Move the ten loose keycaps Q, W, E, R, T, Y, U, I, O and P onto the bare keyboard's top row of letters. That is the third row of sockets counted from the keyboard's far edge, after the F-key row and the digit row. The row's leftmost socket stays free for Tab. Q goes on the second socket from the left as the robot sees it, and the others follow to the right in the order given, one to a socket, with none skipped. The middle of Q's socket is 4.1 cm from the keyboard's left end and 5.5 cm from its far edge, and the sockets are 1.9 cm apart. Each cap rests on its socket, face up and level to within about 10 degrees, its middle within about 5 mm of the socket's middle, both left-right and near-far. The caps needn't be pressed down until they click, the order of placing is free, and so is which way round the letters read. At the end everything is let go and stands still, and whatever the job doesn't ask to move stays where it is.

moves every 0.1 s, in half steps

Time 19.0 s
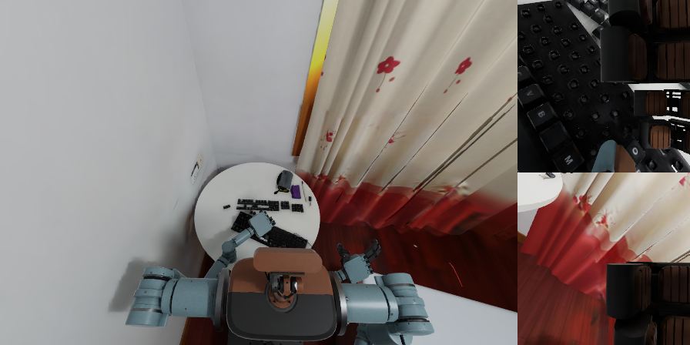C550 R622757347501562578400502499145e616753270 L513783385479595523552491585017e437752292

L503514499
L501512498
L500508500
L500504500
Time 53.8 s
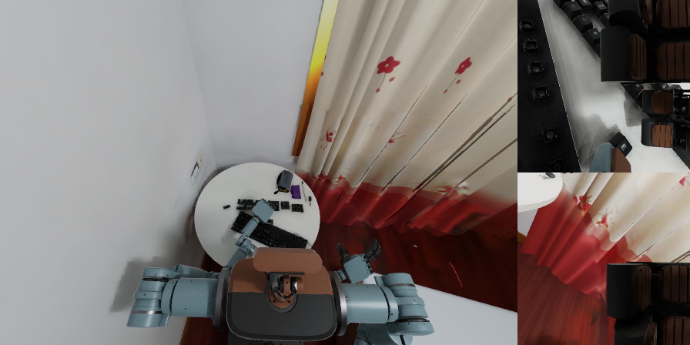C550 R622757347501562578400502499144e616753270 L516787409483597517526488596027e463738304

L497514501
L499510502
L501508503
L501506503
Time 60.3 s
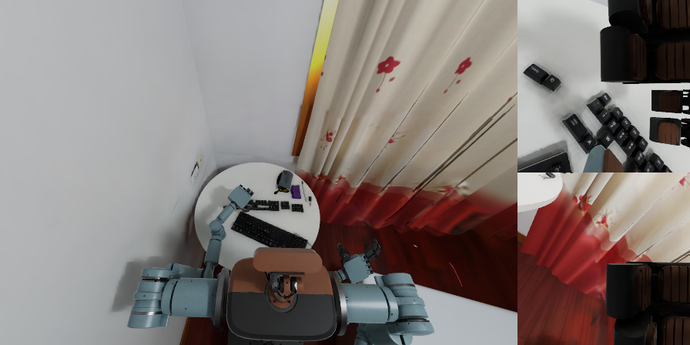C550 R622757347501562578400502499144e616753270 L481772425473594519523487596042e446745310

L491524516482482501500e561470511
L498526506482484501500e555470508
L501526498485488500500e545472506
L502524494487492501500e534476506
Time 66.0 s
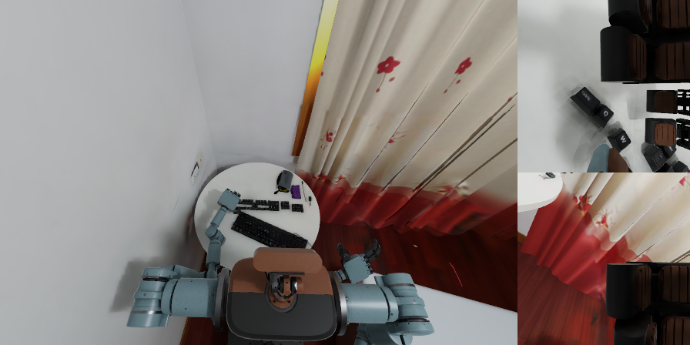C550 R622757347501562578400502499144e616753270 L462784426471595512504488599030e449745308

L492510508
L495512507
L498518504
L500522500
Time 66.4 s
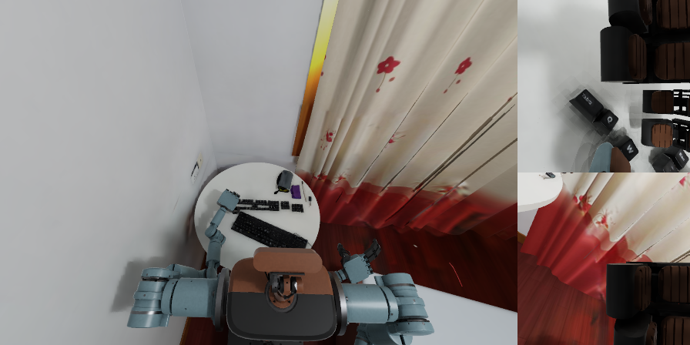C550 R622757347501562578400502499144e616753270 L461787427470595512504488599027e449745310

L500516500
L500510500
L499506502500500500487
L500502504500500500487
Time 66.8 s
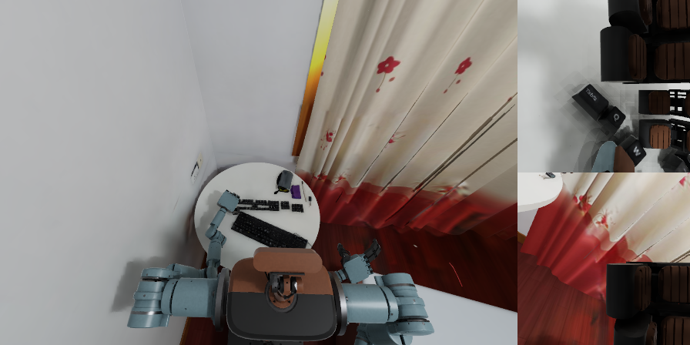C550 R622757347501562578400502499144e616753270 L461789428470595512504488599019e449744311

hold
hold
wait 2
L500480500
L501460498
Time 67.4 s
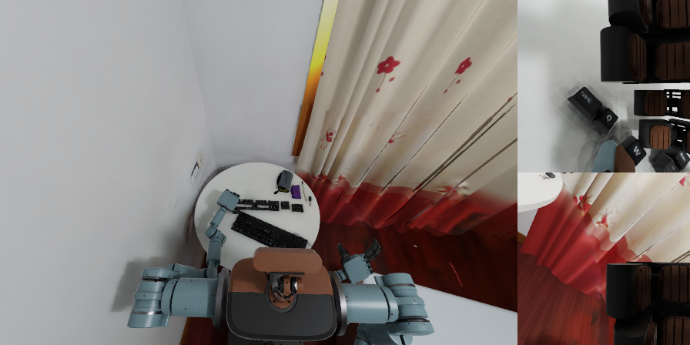C550 R622757347501562578400502499144e616753270 L461786428472595512504488599017e448745310

L512456483501506503500
L522460468501514503500
L543478440499526502500
L559498417498536504500
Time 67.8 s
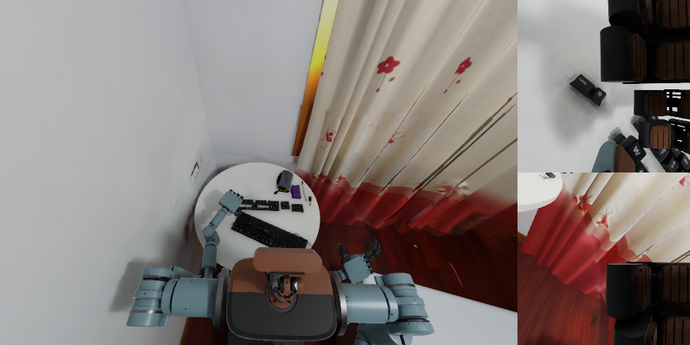C550 R622757347501562578400502499144e616753270 L469779418474595516519489598017e443749303

L563504409497538503500
L564502410497538501500
L548504433499528502500
L531504457499518502500
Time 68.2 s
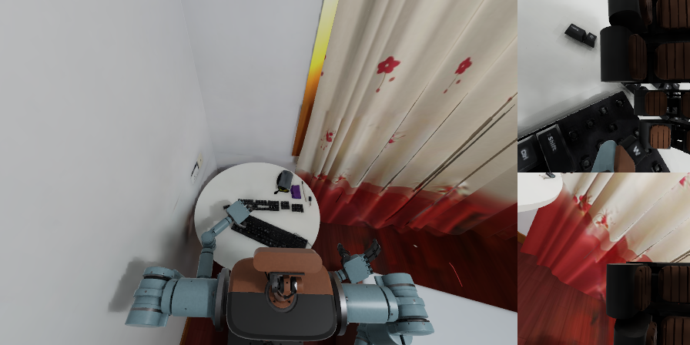C550 R622757347501562578400502499144e616753270 L481780402477595520541491591017e438752296

L516512478499508502500
L502520496
L500512500
hold
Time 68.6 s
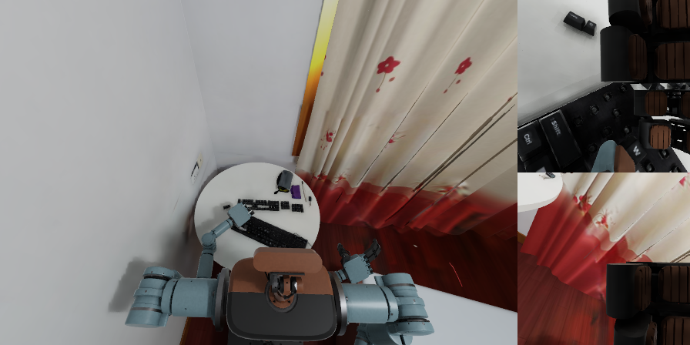C550 R622757347501562578400502499144e616753270 L483782399477595520544492589017e437752295

hold
hold
L500506500
L499510502
L500512500
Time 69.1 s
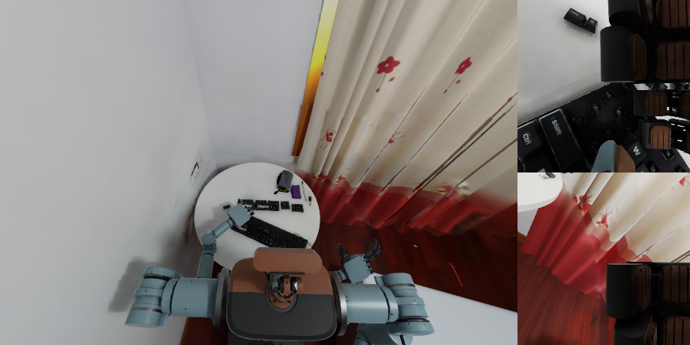C550 R622757347501562578400502499144e616753270 L483784400477595520544492589017e438752295

L501512498
L501508498
L500504500
L500502500500500500516
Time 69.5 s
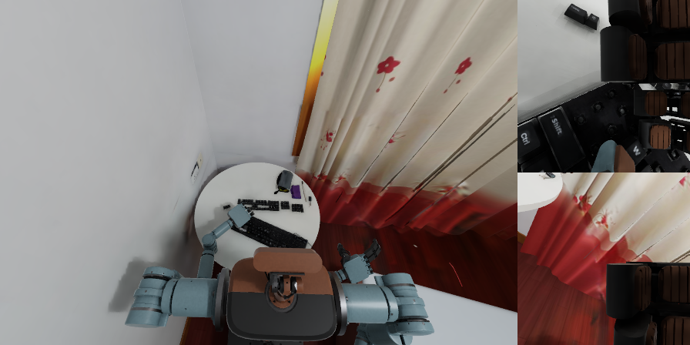C550 R622757347501562578400502499144e616753270 L483785400477595520544492589020e438752295

L500502500500500500516
L500502500500500500506
hold
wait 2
L500490500
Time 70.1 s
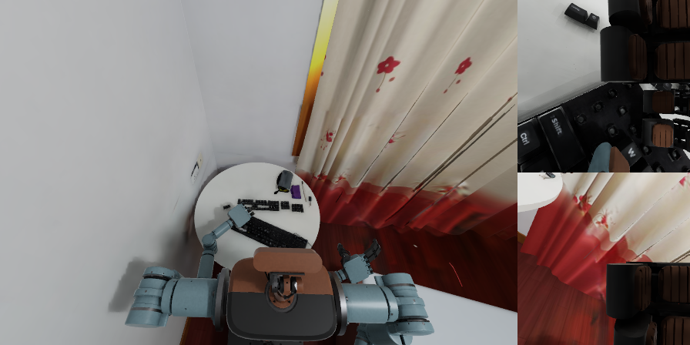C550 R622757347501562578400502499144e616753270 L483785400477595520544492590029e438752295

L500478500
L482476516500498500508
L468478530500496500508
L438488554499492502510
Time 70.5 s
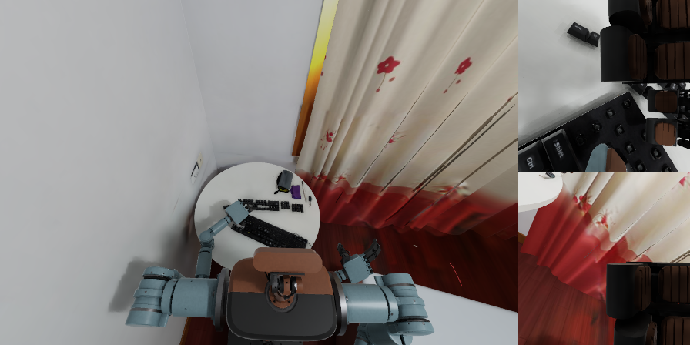C550 R622757347501562578400502499144e616753270 L478781404477596518542493591037e435752299

L412496573497488503508
L406498577495486502500
L408496578497486503500
L431498560497490501500
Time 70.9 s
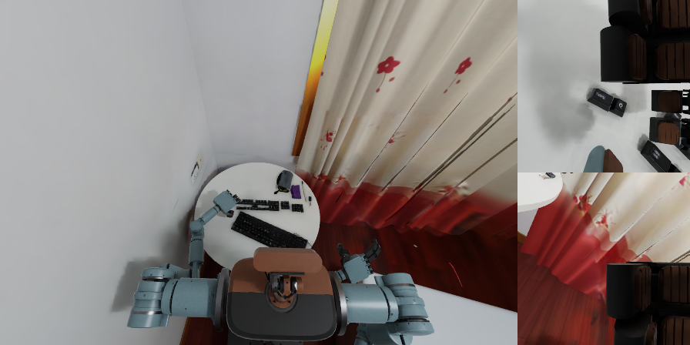C550 R622757347501562578400502499144e616753270 L458781420474596513532496595042e429750311

L455500539497494501500
L479510519
L496516505
L500512500
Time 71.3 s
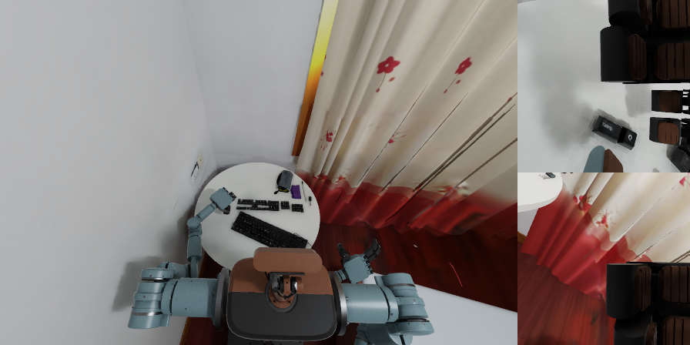C550 R622757347501562578400502499144e616753270 L454783424473595512531497595042e427748315

hold
hold
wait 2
L491502492500500500496
L480504485
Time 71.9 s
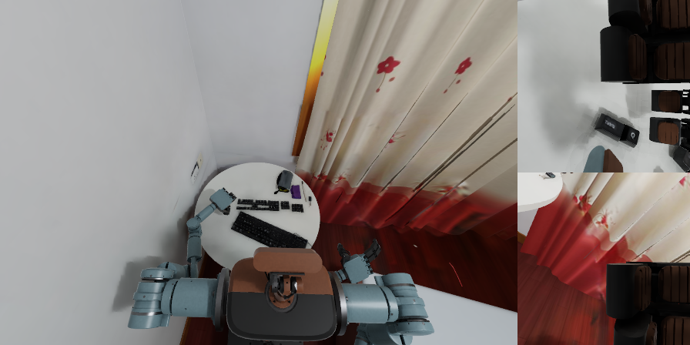C550 R622757347501562578400502499144e616753270 L453783423473596512531497595041e427748315

L481508488
L486508492
L495512496
L499518497
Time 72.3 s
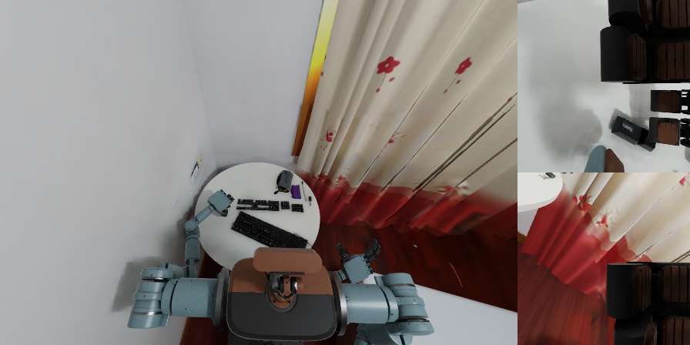C550 R622757347501562578400502499144e616753270 L451785421473596512531497595040e425749313

L507512499
L513504499
L513500499
L514500497
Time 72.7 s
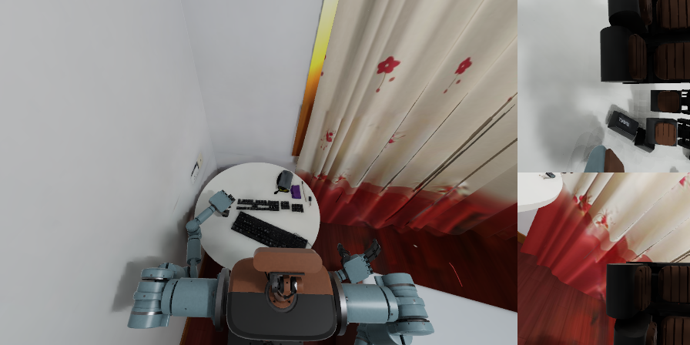C550 R622757347501562578400502499144e616753270 L453786421473595512531497595039e427749313

L512492498
L507484499
L504474502503492499506
L503470503504484500506
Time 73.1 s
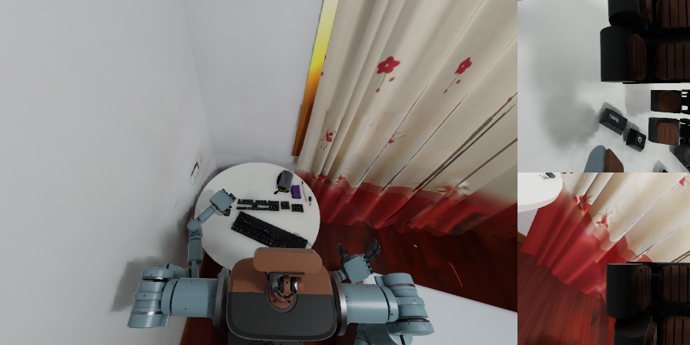C550 R622757347501562578400502499144e616753270 L454782421473596511526496596041e430749311

L509484504506470501500
L510496507507458499500
L517498505506456496500
L517500505507458499500
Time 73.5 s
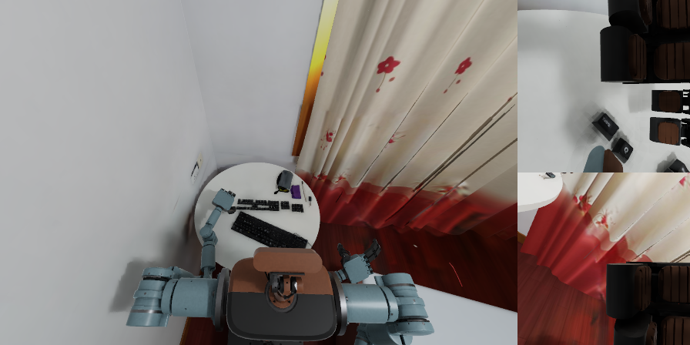C550 R622757347501562578400502499144e616753270 L455780424468594509496489599043e446748304

L519502502504468495500
L518504499501480492500
L506512501502490496500
L506518501
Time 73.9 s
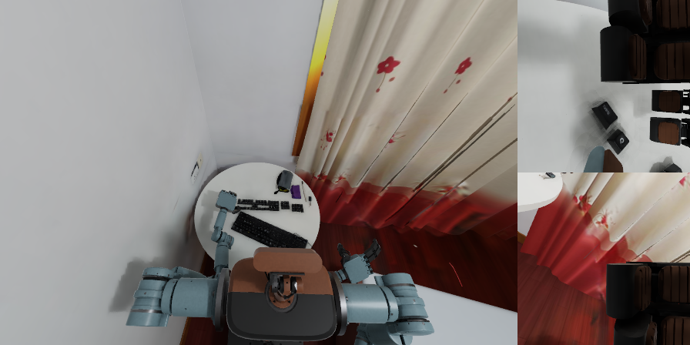C550 R622757347501562578400502499144e616753270 L457782423469595507483488598043e460741303

L502512501e493504501
Le490508498
hold
hold
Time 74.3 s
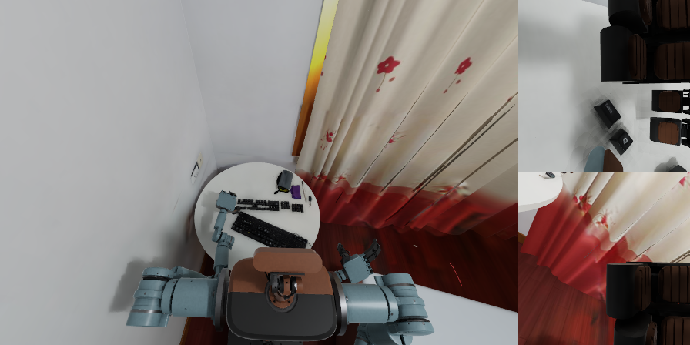C550 R622757347501562578400502499144e616753270 L457783424469595507483488598043e458742303

hold
L496504505500502500484
L490508509500506500484
L490510509
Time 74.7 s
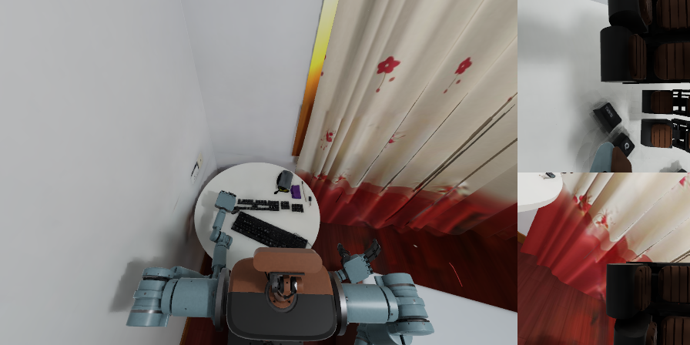C550 R622757347501562578400502499144e616753270 L456785425469595507485488598026e456743304

L491512507
L497516503e486504507
L499522502e489504506
L502518501
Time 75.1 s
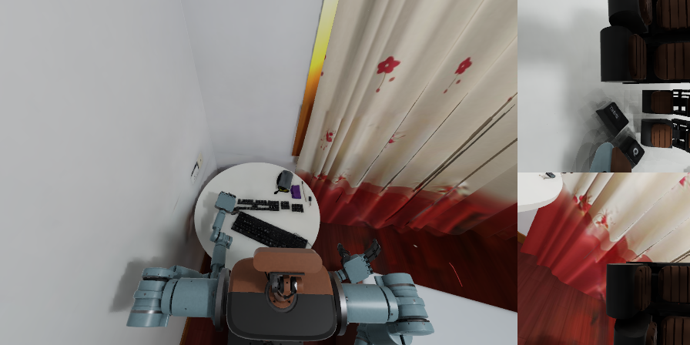C550 R622757347501562578400502499144e616753270 L455788425469595507486488598026e454744306

L502510501
L499504502498502499488
L498502504500502500488
hold
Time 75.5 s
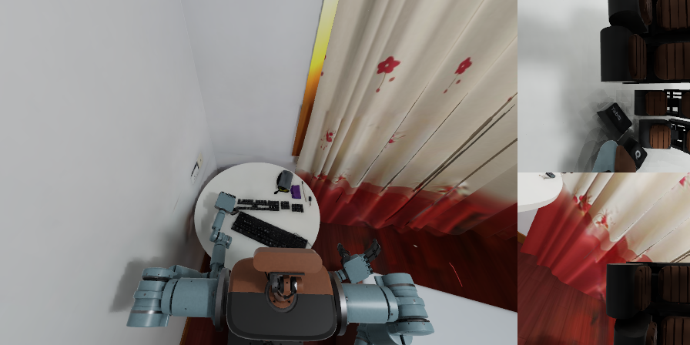C550 R622757347501562578400502499144e616753270 L455789426469595508486488598017e453744307

hold
hold
hold
L500480500
L500460500
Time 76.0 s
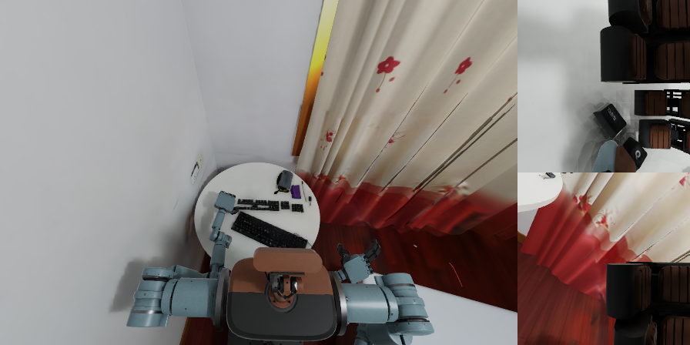C550 R622757347501562578400502499144e616753270 L455786426470595508486488598017e452744306

L504456495506504502500
L508456491509508504500
L518476479509518504500
L525496472509526504500
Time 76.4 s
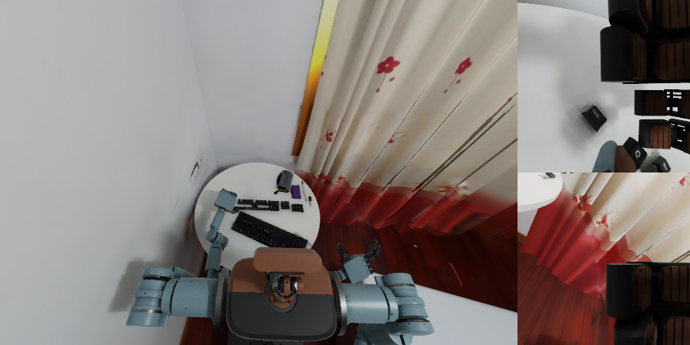C550 R622757347501562578400502499144e616753270 L459778423470594517496481598017e445748301

L530502465506534502500
L538502457504540502500
L539504456503542503500
L542504453499544502500
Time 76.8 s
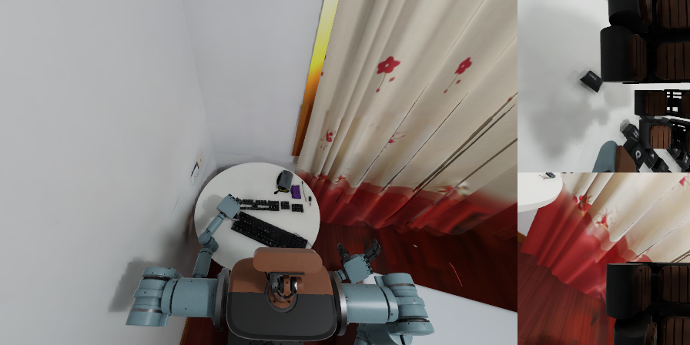C550 R622757347501562578400502499144e616753270 L468779413477594526526480594017e429753299

L539502456496542505500
L538500457496542505500
L532500466495536507500
L528502471491528505500
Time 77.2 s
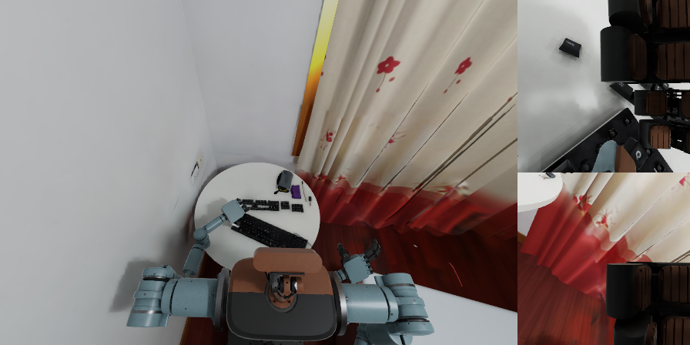C550 R622757347501562578400502499144e616753270 L476780404483595527553486584017e417752304

L519500482491520507500
L511502489492512508500
L503510497496506505500
L500518500
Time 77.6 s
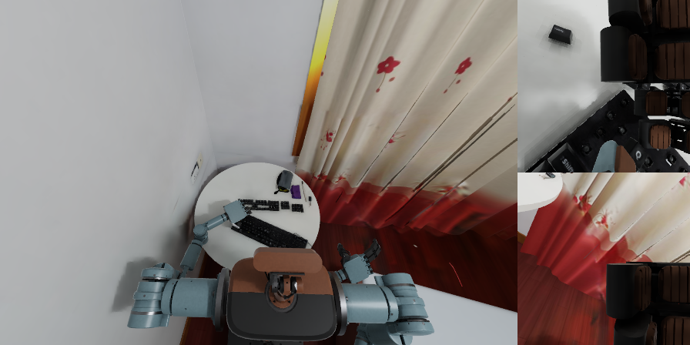C550 R622757347501562578400502499144e616753270 L478782402481595523560492580017e413750308

L500510500
hold
hold
hold
L499506502
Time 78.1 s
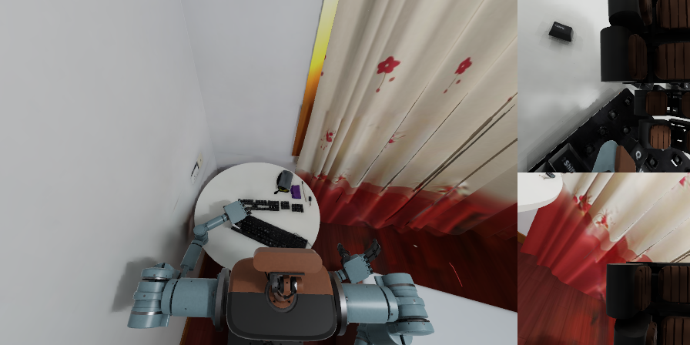C550 R622757347501562578400502499144e616753270 L478783402481595523560492580017e414750308

L499512502
L500512500
L501512498
L501508498
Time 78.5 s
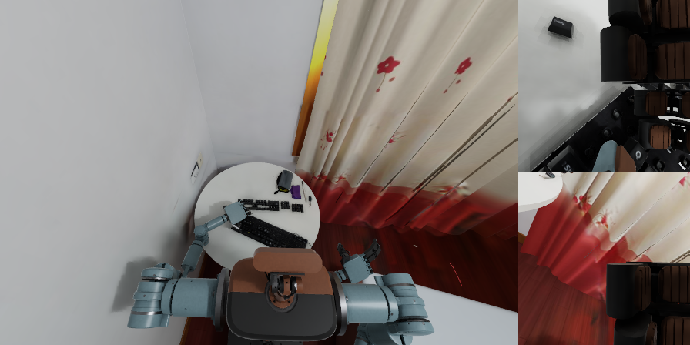C550 R622757347501562578400502499144e616753270 L478785402481595524560492580017e415750308

L500504500
L500502500500500500516
L502502501500500500516
L499500502502500501506
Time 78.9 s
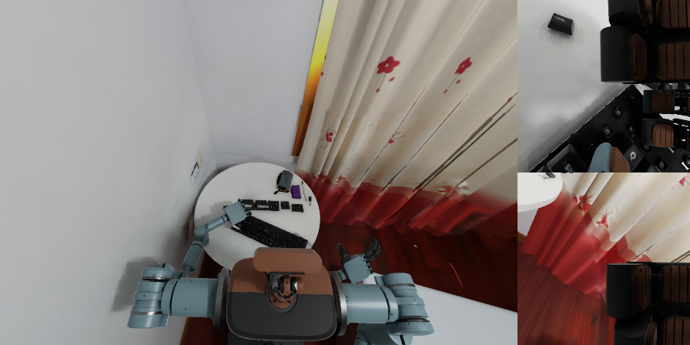C550 R622757347501562578400502499144e616753270 L478785402481595524560492580029e415750308

L500500500
hold
hold
L500484500
L500468500
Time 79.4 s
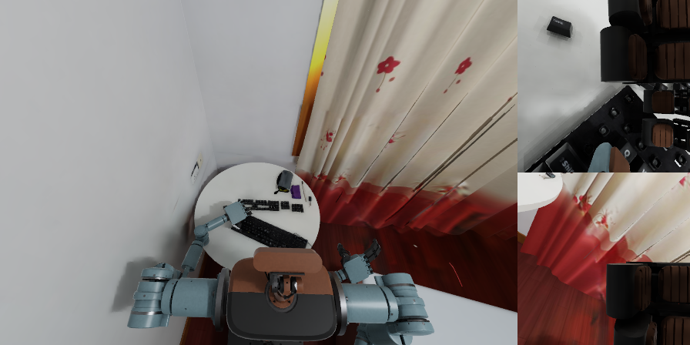C550 R622757347501562578400502499144e616753270 L479783402481595524560492580029e415750308

L507474514499492502508
L517484527497486501508
L536492548495476502511
L548496566491466505508
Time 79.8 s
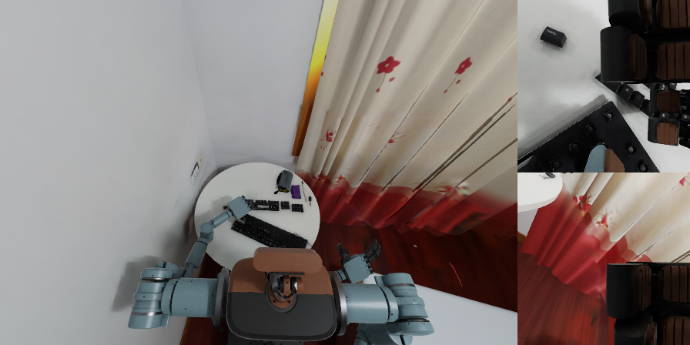C550 R622757347501562578400502499144e616753270 L483781410476596516547497588041e421749311

L555496569491466505500
L556496572492466503500
L541496552493474501500
L533498534496484500500
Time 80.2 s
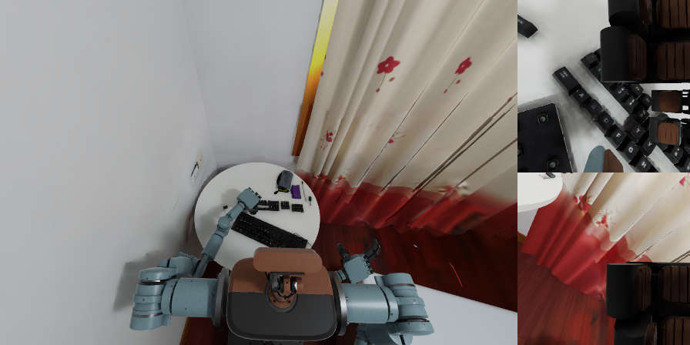C550 R622757347501562578400502499144e616753270 L493781423471596505526503596042e436743319

L514510517498492499500
L508516501
L503512499
hold
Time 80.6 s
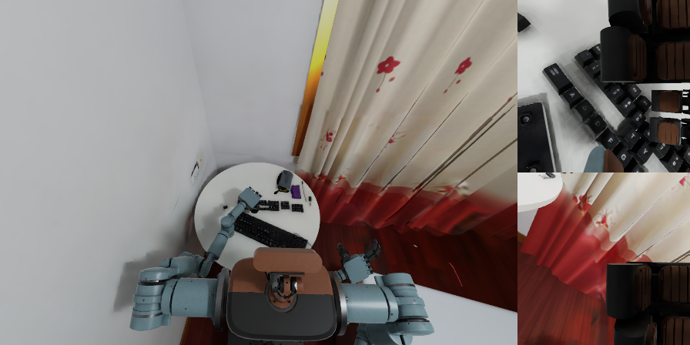C550 R622757347501562578400502499144e616753270 L494783424472596503524504597042e441741319

hold
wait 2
L493502497500500500496
L486504492
L487506495
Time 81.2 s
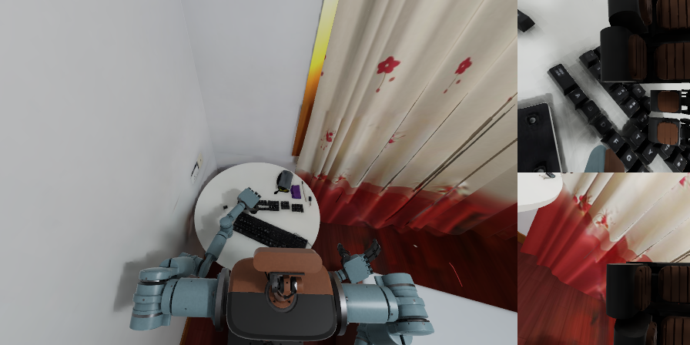C550 R622757347501562578400502499144e616753270 L493783424472596503524504597040e440742319

L490508498
L496510498
L498514499
L501510498
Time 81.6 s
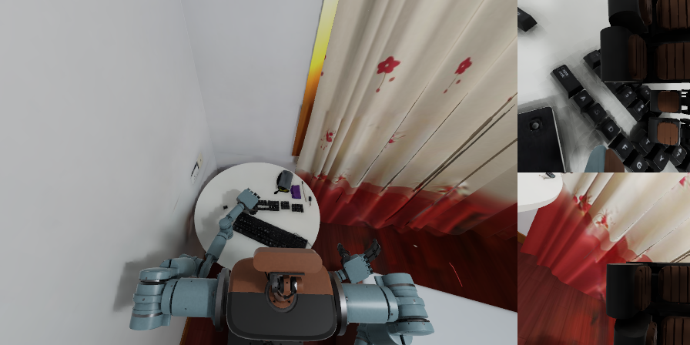C550 R622757347501562578400502499144e616753270 L491785424472596504524503597040e440743318

L501506498
L500504500
hold
hold
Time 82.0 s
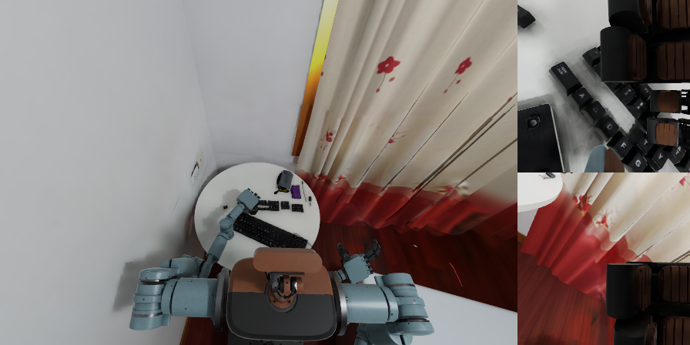C550 R622757347501562578400502499144e616753270 L492785424472596504524503597039e441742318

hold
L495502502
L491502507
L486500507
L482500506
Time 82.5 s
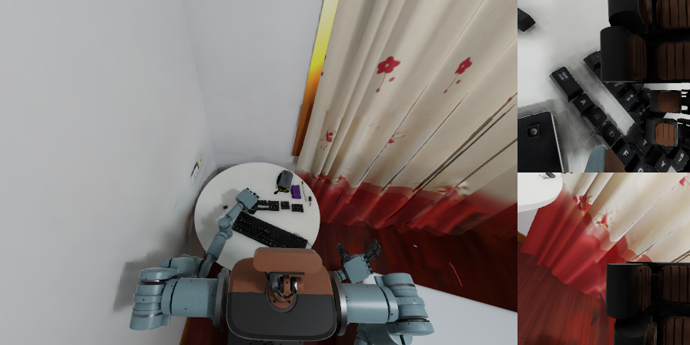C550 R622757347501562578400502499144e616753270 L490785424473596503524503597038e440742319

L481500503
L482500501
L491502501
hold
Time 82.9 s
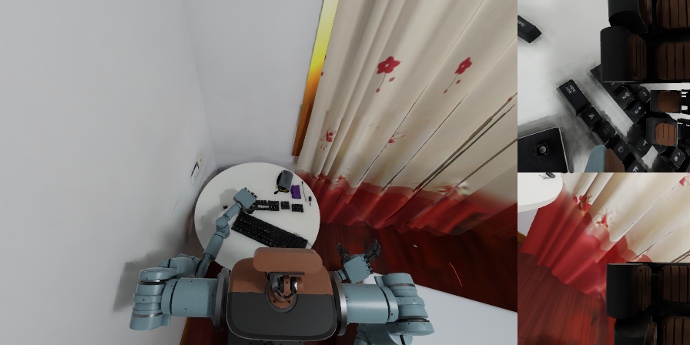C550 R622757347501562578400502499144e616753270 L487785425472596504524503597038e437743319

hold
hold
L496500498
L493500497
L487502501
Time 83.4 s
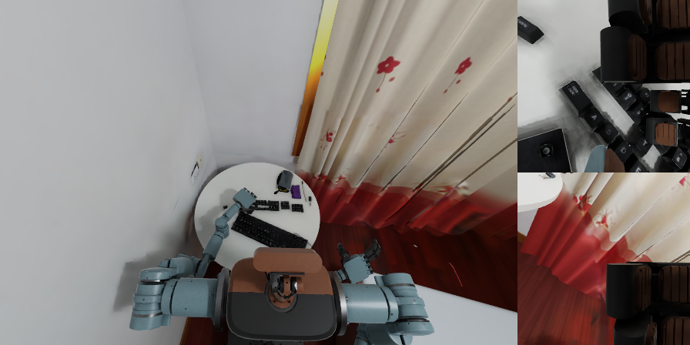C550 R622757347501562578400502499144e616753270 L486785425473596503524503597038e436743319

L483502504
L484500502
L482500501
L489502500
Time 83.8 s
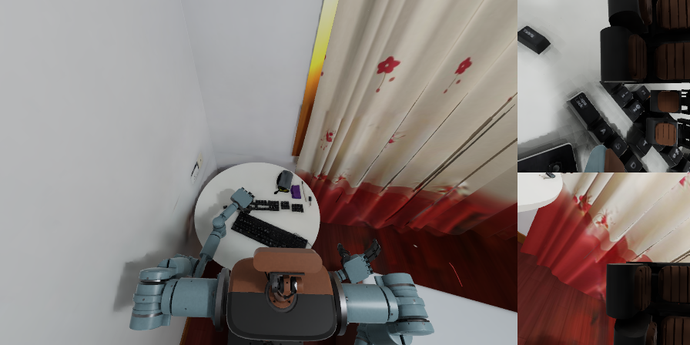C550 R622757347501562578400502499144e616753270 L483785425473596503524503597038e434744319

hold
hold
hold
L496500498
L493500497
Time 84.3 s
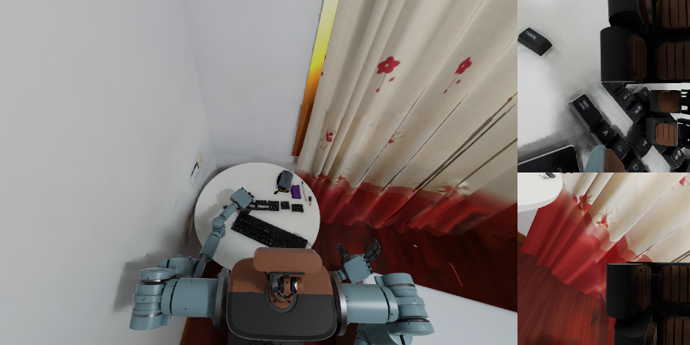C550 R622757347501562578400502499144e616753270 L482785425473596503524503597038e433744318

L486502498
L481502498
L482502501
L487500501
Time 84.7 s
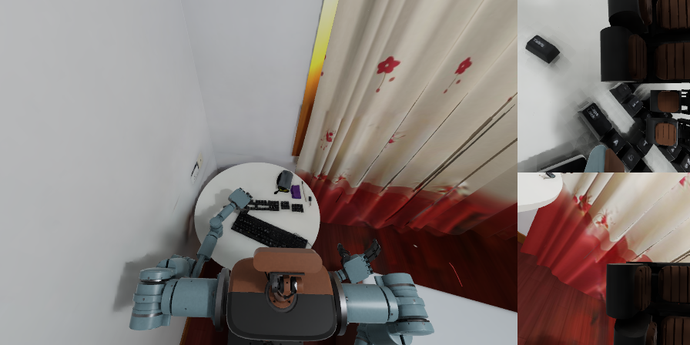C550 R622757347501562578400502499144e616753270 L479785425473596503524503597038e431745318

L492500499
L496502500
hold
hold
